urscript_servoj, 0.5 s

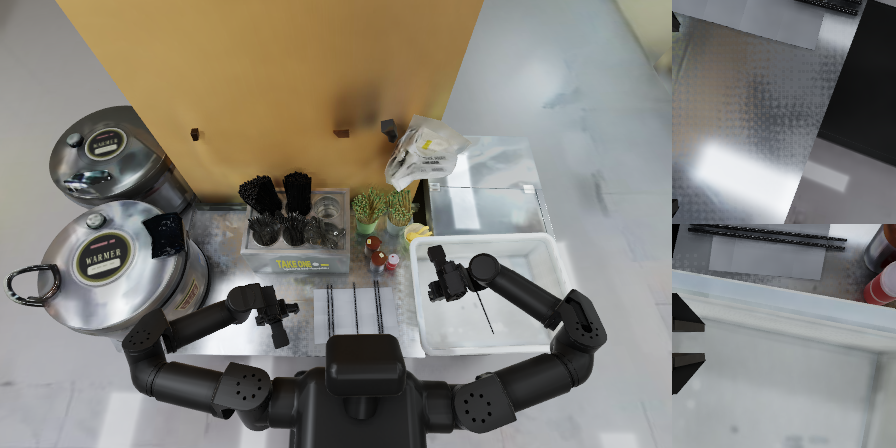R joints -95 -71 108 -115 -148 56 -60, 324 -279 198, 0 0 -100, 24 -97 0, 16. L joints -73 79 -104 -130 -32 -12 -67, 261 260 127, 0 -1 -100, -35 93 -1, 107. Camera 13 38 1380, 44 2 -90, 2 -100 -2
servoj([-1.6547, -1.2416, 1.8784, -1.9997, -2.5814, 0.9719, -1.0552]) # right
rq_move(216) # right
servoj([-1.2752, 1.3855, -1.8106, -2.2633, -0.5541, -0.2059, -1.1661]) # left
rq_move(0) # left

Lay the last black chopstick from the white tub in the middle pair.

servoj([-1.5836, -1.2637, 1.8286, -1.6150, -1.9468, 1.2216, -0.3855]) # right
rq_move(214) # right
